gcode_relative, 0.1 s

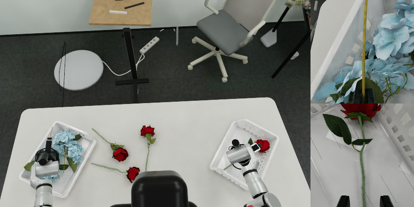R 341 -529 118, 14 -38 -91, -90 -42 4, 36. L 416 602 113, 56 33 -76, 5 -93 -37, 0. Camera 44 -10 1417, 46 -2 -89, -4 -100 0

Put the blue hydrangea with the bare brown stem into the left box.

T2 G91 G1 X0.2 Y0.3 Z-5.5 A0.0 B0.0 C0.0 S0.0
